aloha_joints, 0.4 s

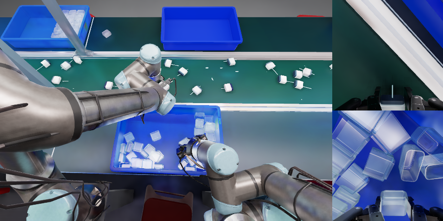R joints 105 -97 164 -181 -82 -18, 248 -77 34, 35 24 -90, -58 82 0, 44. L joints 49 -65 112 -137 -85 -87, 518 81 7, 6 6 -100, -72 69 0, 43. Camera 74 -7 765, 41 2 -91, 2 -100 -1
[0.858, -1.129, 1.953, -2.399, -1.483, -1.511, 0.49, 1.829, -1.690, 2.856, -3.155, -1.428, -0.321, 0.50]

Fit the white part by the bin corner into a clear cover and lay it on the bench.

[0.861, -1.146, 1.941, -2.372, -1.486, -0.642, 0.03, 1.824, -1.790, 2.838, -3.037, -1.423, -0.639, 0.04]
